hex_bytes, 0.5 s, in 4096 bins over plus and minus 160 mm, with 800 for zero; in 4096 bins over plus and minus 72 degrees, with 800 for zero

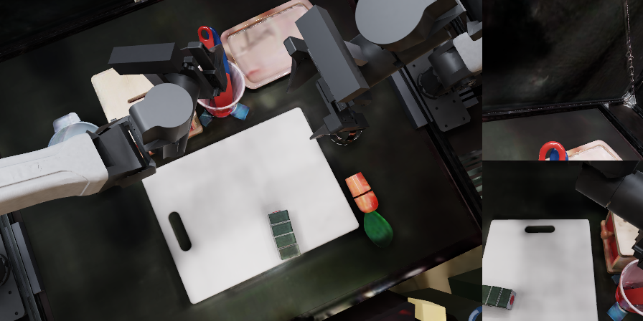R 92 492 166, -68 67 -31, -41 1 91, 73. L -57 558 289, 18 15 97, 93 -35 -12, 48. Camera 735, 0 98 19, 100 0 0

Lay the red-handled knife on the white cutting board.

80080080080080080004A82684191E7E48557F55A9
